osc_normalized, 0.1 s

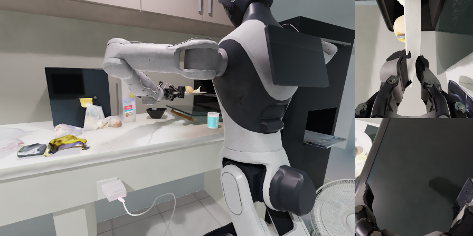R 459 -348 407, 79 20 -58, 25 -97 0, 120. L 479 99 191, 44 -90 -3, -2 2 -100, 7. Camera -527 583 279, 88 -42 -22, -43 -90 0

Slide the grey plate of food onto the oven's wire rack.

[0.000, 0.000, 0.000, 0.000, 0.000, 0.000, -1.00, 0.030, -0.082, 0.007, -0.001, -0.002, -0.020, 1.00]
